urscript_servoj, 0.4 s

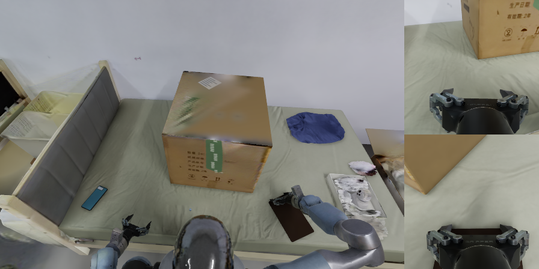R joints -133 -24 57 79 89 -5 -18, 543 -450 1, 52 26 -81, 47 -89 1, 103. L joints 110 -77 -72 -137 -17 32 39, 309 328 115, 80 -21 -56, -27 -96 -4, 103. Camera -90 6 1241, 67 3 -74, 7 -100 2
servoj([-2.3183, -0.4240, 0.9986, 1.3794, 1.5538, -0.0935, -0.3132]) # right
rq_move(0) # right
servoj([1.9238, -1.3493, -1.2501, -2.3900, -0.2972, 0.5668, 0.6733]) # left
rq_move(0) # left

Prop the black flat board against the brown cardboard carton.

servoj([-2.2072, -0.2734, 0.9174, 1.4735, 1.3803, -0.0834, -0.3699]) # right
